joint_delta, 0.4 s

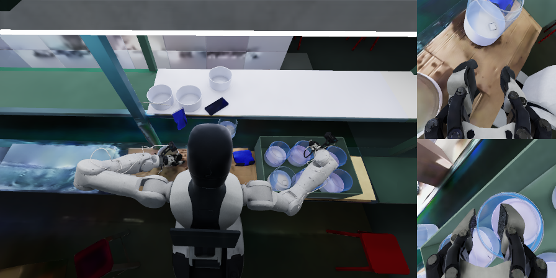R joints -82 -44 139 -85 -29 5 68, 407 -693 275, 80 -17 -57, -48 -74 -46, 33. L joints 98 21 -63 -132 8 -21 9, 274 184 237, 30 -78 -55, -77 -54 34, 33. Camera -184 -25 1356, 49 3 -87, 3 -100 -1

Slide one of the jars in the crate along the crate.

R464486491452521518488501 L447570583522508459575501
